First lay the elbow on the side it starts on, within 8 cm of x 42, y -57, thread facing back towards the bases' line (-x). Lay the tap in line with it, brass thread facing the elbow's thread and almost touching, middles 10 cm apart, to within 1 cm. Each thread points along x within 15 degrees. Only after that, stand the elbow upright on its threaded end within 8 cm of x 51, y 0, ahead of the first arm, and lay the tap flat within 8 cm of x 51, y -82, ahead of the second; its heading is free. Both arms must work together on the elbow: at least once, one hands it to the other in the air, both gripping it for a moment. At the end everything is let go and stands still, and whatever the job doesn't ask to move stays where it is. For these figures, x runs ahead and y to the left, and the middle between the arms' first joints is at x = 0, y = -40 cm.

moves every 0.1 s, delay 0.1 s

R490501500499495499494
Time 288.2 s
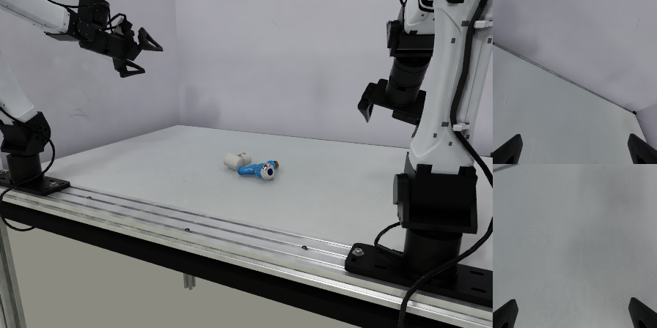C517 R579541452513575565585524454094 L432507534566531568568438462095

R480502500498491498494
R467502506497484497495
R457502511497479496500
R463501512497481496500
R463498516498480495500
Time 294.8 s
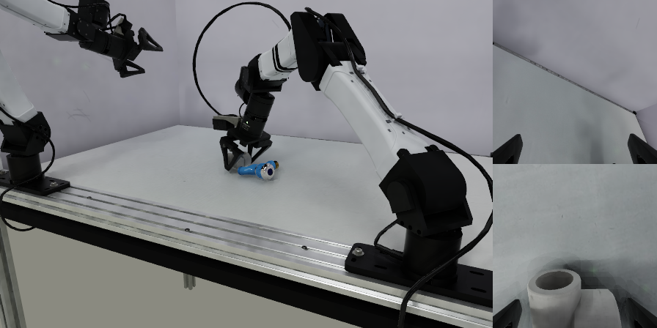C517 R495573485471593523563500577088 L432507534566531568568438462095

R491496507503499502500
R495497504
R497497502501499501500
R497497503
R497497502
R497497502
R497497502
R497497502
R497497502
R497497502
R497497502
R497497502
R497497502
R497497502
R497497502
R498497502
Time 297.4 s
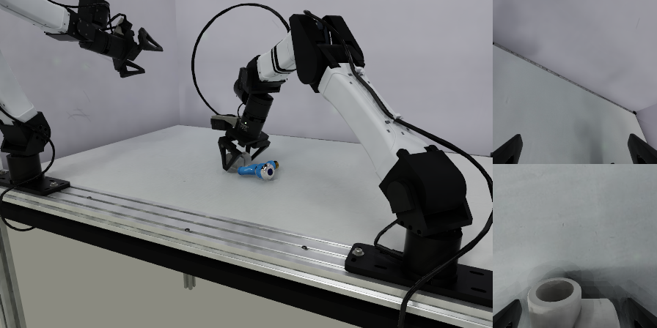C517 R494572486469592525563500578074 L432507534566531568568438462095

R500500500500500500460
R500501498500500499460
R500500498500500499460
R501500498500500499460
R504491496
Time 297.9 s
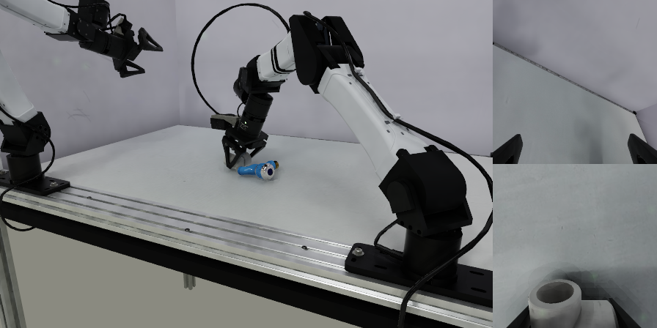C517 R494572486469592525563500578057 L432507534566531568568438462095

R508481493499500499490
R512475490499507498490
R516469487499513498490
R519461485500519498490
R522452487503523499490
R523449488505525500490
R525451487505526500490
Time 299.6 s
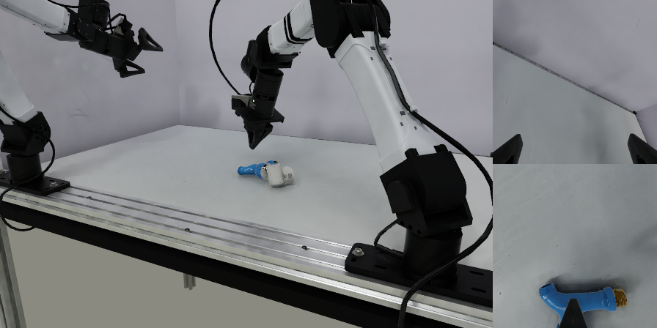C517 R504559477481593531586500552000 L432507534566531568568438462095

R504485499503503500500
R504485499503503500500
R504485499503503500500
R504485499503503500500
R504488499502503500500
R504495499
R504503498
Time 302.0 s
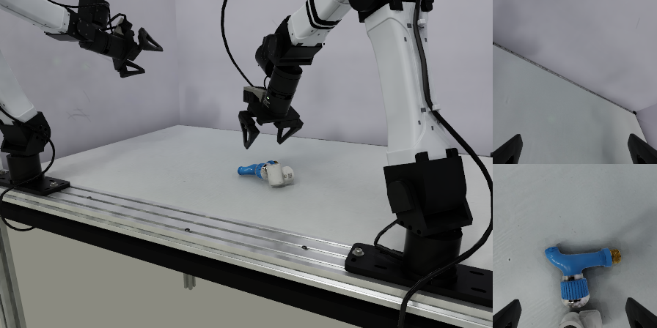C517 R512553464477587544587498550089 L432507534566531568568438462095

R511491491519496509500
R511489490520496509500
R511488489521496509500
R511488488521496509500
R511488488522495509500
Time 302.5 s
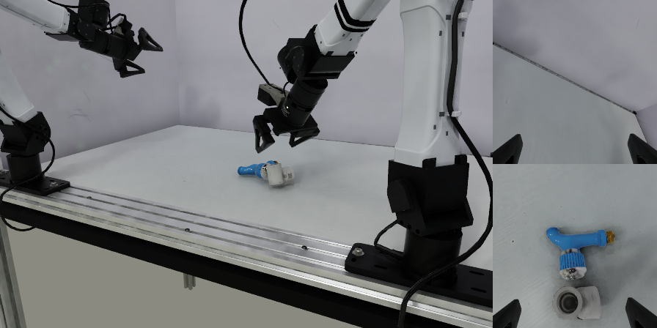C517 R518552454469576557586497551089 L432507534566531568568438462095

R510490488521495509500
R509491490520495508500
R506491494518496507500
R502490500514496505500
R501493502511497504500
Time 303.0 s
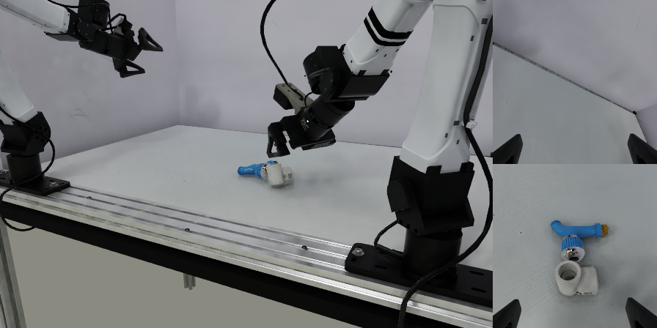C517 R523552446462562568585495552089 L432507534566531568568438462095

R501496502508497503500
R503502499506498502500
R504504497505498501500
R503504498505498501500
R503502499504498501500
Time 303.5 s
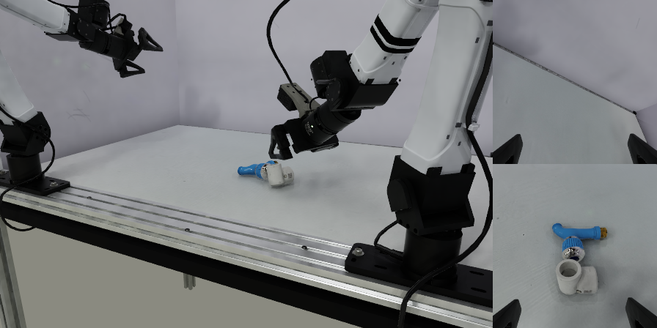C517 R523552445460558571585495552089 L432507534566531568568438462095

R501499503504498501500
R500497506503499500500
R500497506503499500500
R500498505
R500498505
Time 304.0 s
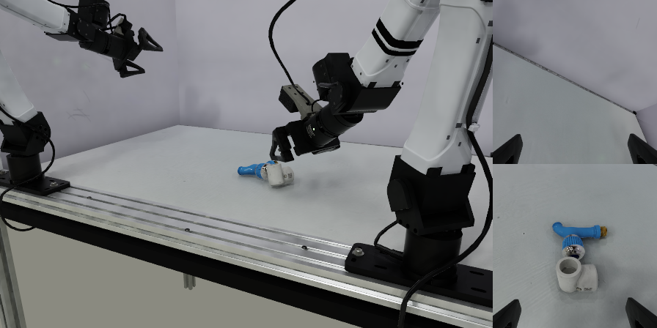C517 R524552445459557572585494552089 L432507534566531568568438462095

R500498505
R500498505
R500498505
R500498505
R500499504
R500501503
R500502502
R500502501
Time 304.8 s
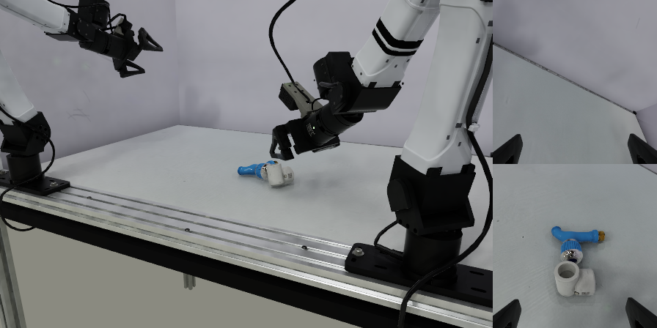C517 R524551446459555573585493553089 L432507534566531568568438462095

R500503501
R500503501
R500503501
R500503501
R500503501
R500503501
R499503501
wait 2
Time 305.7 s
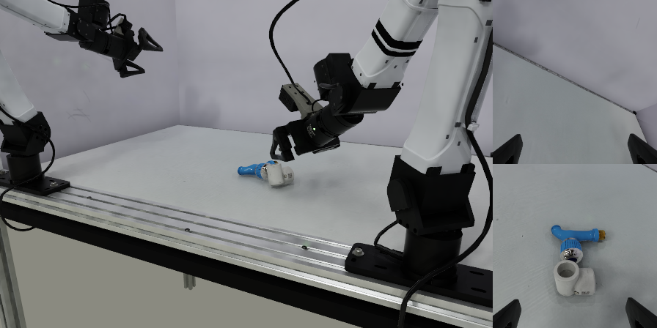C517 R524552446459556572585493553089 L432507534566531568568438462095

R499498501
R499498501
R501505499500498501500
R503512497500497502500
R501519505500497502500
R498527511499497502500
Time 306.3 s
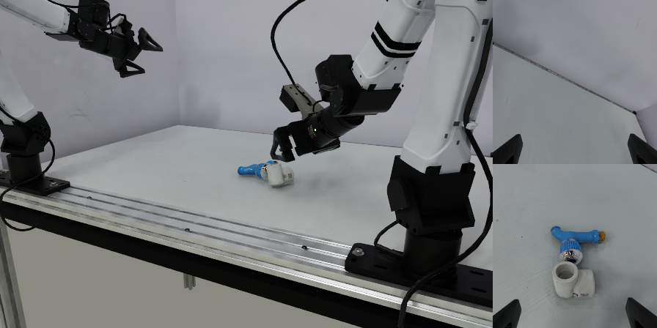C517 R525554447458554572584494554089 L432507534566531568568438462095

R489527519499498502500
R484520524500498502500
R484504524503499503500
R484496526506500503500
R486497522505501502500
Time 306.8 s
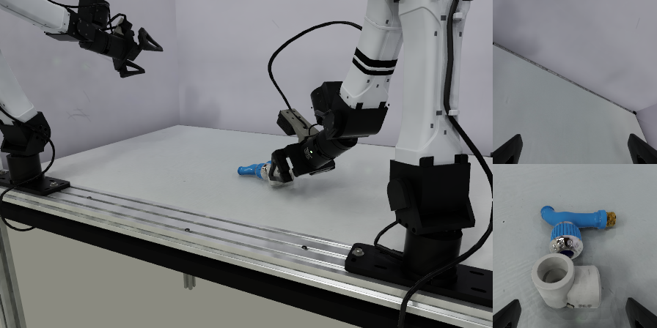C517 R523565453457558569583496555089 L432507534566531568568438462095

R487503517502501502500
R488505514
R489502512
R490500511
R491499510
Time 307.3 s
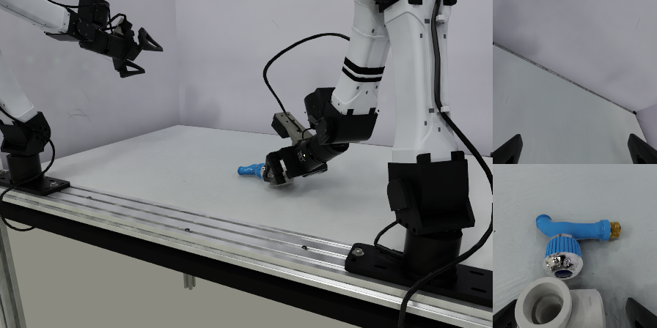C517 R520569457455557569583497556089 L432507534566531568568438462095

R494499505500502500500
R496499501499501500500
R497500498
R497500498
R497500498
R497500498
R497500498
R497500498
R498500498
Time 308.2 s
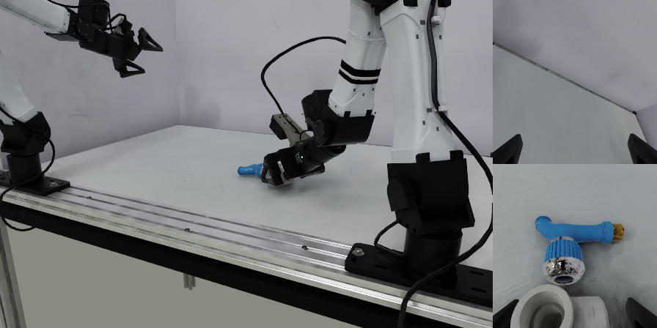C517 R519569457455557569583497556089 L432507534566531568568438462095

hold
hold
hold
hold
hold
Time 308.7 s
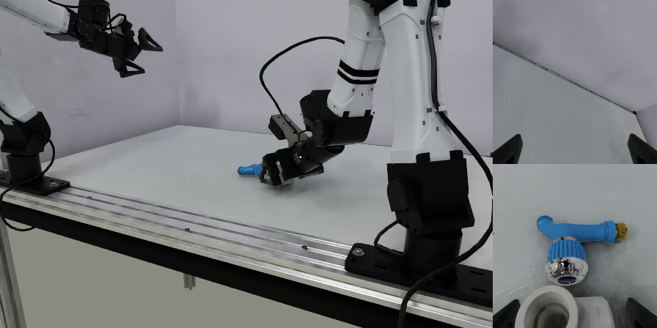C517 R519570457456557569583498555089 L432507534566531568568438462095

hold
hold
R500498500
R500498500
R500498500500500500460
R500498500500500500460
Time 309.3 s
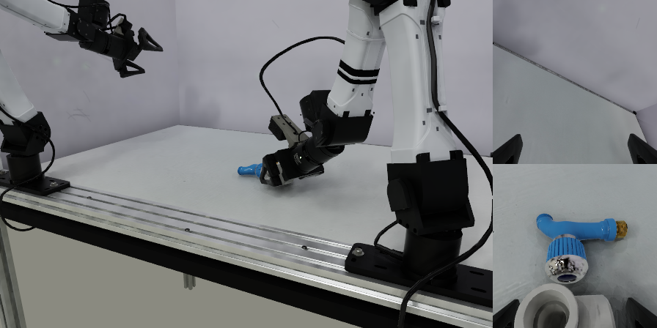C517 R519570457456558569583498555076 L432507534566531568568438462095

R500499500500500500460
R500499501500500500460
R500499501500500500460
R500498501500500500460
hold
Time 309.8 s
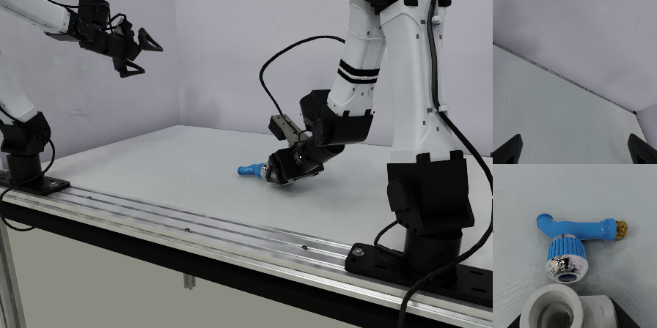C517 R519570457456558569583498555056 L432507534566531568568438462095

hold
R502490500
R505481500
R509470503500504502490
R513462508500507504490
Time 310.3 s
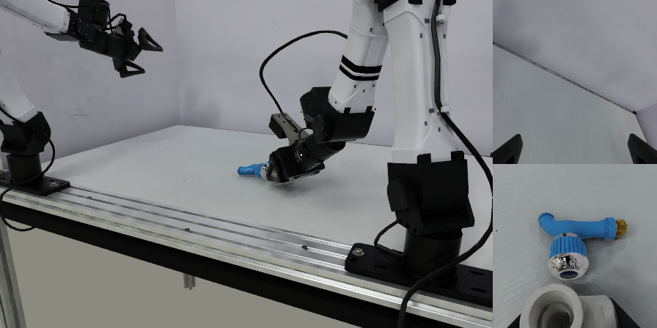C517 R519565455456559568584499555056 L432507534566531568568438462095

R518462510497513506490
R524465513494518507490
R529469513491521508490
R531473513489522509490
R530479513489521508490
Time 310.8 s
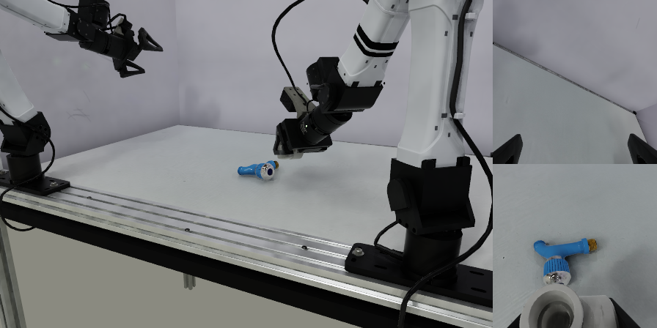C517 R525553458464559572591508540056 L432507534566531568568438462095

R528484512490519508490
R518494507493512505490
R511500503495506503490
R504503501497502502490
R502501503
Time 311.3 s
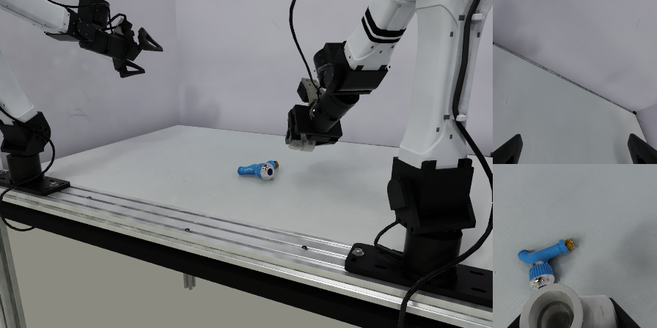C517 R530551459470565570595516526056 L432507534566531568568438462095

R502499504
R502498505
R502498505
R502498505
R502498505
R502498505
R502498505
R502498505
R501498505
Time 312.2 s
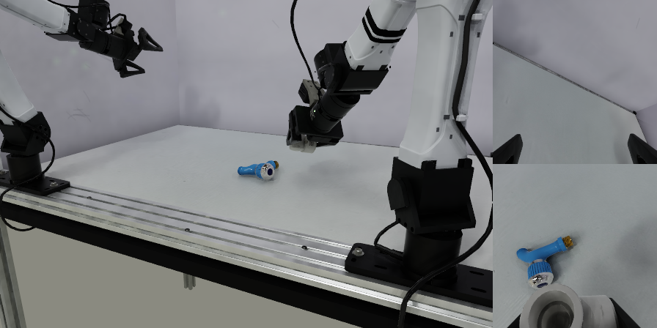C517 R531551459471565570596516525056 L432507534566531568568438462095

R499498504
R498498504
R498498503
R498498503
R498499503
R498499503
R498499503
R498498503
R498498503
R499498502
R499499502
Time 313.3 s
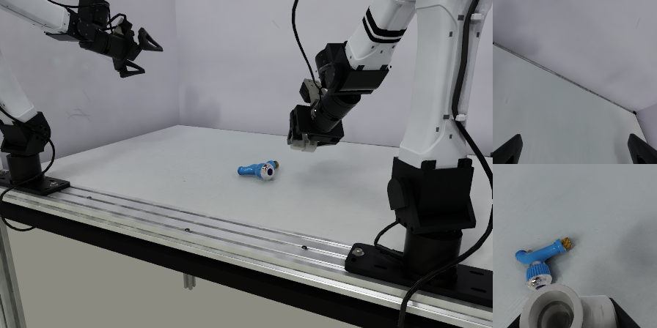C517 R531551460471565570595516525056 L432507534566531568568438462095

hold
R499499502
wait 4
R502497503499504501490
R506495505497508503490
R512495505494515506490
R517499503489520507490
R521505500485524508490
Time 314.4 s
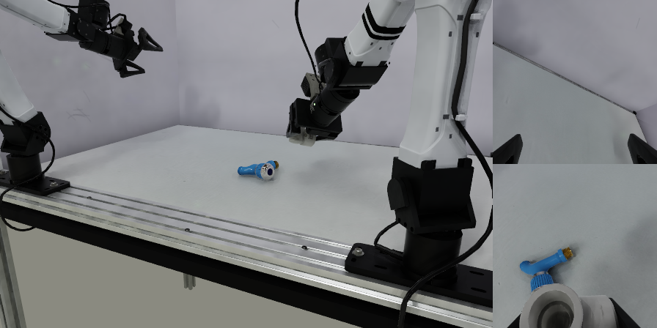C517 R532547463472563572596523517056 L432507534566531568568438462095

R523509499483526508490
R523511497482527509490
R524513495481528509490
R524513494481528509490
R524512494481528509490
